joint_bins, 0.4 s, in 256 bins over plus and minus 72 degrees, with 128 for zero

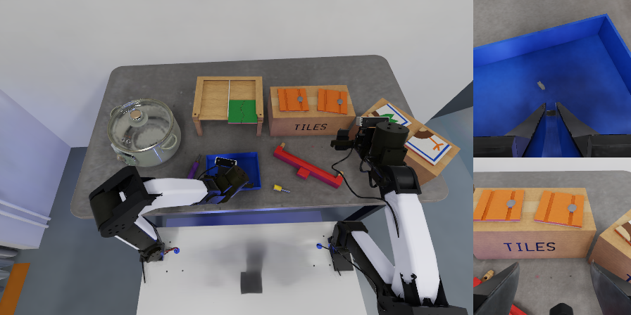R joints -3 42 49 -36 -1 0, 277 -316 260, 85 -4 -53, -5 -100 0, 61. L joints -60 91 40 -3 -30 -34, 250 43 45, 65 -17 -74, -26 -97 -1, 9. Camera -117 22 862, 47 0 -88, -3 -100 -2

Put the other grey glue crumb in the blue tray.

128 128 128 128 128 128 179 128 128 128 129 128 128 76
